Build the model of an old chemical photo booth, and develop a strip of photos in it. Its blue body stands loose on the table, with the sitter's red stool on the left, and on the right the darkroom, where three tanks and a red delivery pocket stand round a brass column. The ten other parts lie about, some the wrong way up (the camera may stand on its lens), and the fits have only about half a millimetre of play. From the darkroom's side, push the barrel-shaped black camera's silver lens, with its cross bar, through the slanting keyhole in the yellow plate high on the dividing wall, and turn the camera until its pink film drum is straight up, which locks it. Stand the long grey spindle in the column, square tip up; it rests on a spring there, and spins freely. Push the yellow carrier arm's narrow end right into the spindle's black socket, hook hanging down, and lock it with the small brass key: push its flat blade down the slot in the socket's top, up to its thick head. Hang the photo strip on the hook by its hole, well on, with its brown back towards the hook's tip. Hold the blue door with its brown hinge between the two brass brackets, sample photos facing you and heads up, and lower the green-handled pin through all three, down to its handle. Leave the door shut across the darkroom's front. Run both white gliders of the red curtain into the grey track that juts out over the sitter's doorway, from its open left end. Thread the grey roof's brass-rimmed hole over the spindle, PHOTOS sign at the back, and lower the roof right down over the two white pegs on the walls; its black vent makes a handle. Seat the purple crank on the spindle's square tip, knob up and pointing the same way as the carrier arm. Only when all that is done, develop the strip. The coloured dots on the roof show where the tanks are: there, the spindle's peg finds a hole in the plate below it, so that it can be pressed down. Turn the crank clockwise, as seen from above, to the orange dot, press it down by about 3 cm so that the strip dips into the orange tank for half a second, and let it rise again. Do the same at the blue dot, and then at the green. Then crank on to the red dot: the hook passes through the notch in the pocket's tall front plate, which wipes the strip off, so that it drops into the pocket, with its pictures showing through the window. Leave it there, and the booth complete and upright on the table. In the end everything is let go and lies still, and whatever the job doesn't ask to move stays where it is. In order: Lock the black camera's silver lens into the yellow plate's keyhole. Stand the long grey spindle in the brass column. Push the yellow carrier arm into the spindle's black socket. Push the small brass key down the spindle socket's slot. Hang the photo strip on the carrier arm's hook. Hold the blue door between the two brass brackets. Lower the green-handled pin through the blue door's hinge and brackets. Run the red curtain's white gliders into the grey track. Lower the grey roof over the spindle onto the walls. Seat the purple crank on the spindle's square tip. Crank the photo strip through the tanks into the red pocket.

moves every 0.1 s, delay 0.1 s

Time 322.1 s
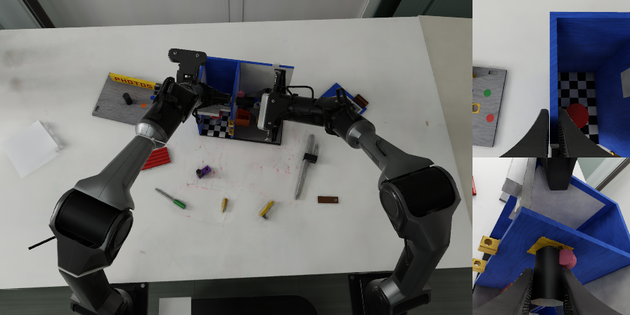C570 R509703362421547539512449585024 L480698366507582557599500487006

R497499501
R497499501
R498499500
hold
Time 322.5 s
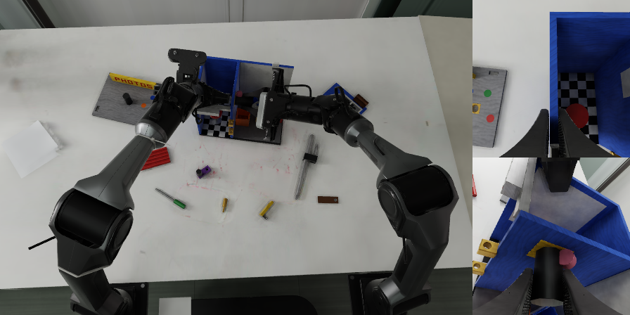C570 R508703362421548538511450586024 L480698366507582557599500487006

hold
hold
hold
hold
hold
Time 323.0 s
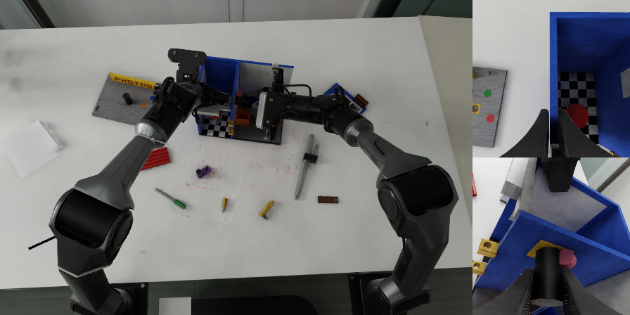C570 R508703362421548538511449586024 L480698366507582557599500487006

hold
hold
R499499501504500500490
R500499501507500499490
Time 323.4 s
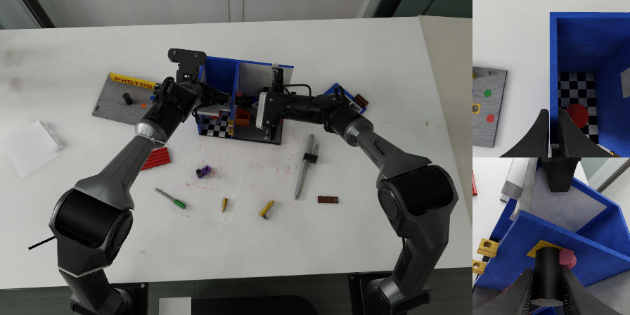C570 R508703362421548538510449585024 L480698366507582557599500487006

R500499501509500499490
R501499501509501500490
R501499500509501500490 L502500499
R501499500509501499490 L502500499
